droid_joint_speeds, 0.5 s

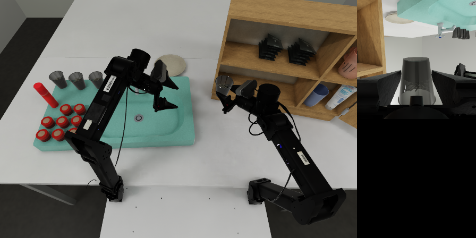R joints 13 63 59 -11 -28 -7, 327 -139 243, 71 67 -22, -68 73 2, 55. L joints -20 98 113 -79 49 57, 282 48 255, 0 -81 -58, 100 -1 1, 87. Camera -193 29 837, 54 1 -84, 1 -100 0

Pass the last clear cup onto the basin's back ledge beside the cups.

[0.07, 0.43, 0.07, -0.06, -0.99, -0.54, 0.53, 0.00, 0.00, 0.00, 0.00, 0.00, 0.01, 0.00]
